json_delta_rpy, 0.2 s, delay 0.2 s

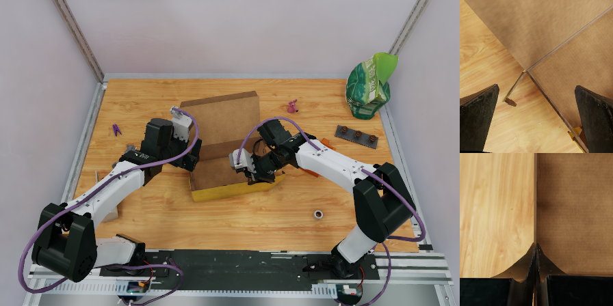R 233 -37 89, -13 66 -74, 98 19 0, 2. L 320 169 117, 66 -35 -66, -45 -89 3, 87. Camera -162 10 956, 50 2 -87, 1 -100 -1

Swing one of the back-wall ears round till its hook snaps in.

{"right": {"grip": 0.00}, "left": {"position": {"x": -0.4, "y": -0.3, "z": -0.4}, "rotation": {"roll": 0.1, "pitch": 0.0, "yaw": -0.1}, "grip": 1.00}}
